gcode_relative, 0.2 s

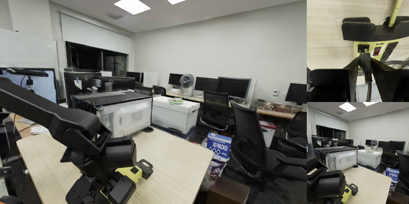R 330 -316 81, 43 14 -89, -6 99 12, 18. Camera 138 -584 431, 80 55 -24, 58 -81 7

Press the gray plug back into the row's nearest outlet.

G91 G1 X-0.9 Y0.3 Z-6.5 A0.0 B0.0 C0.0 S0.0
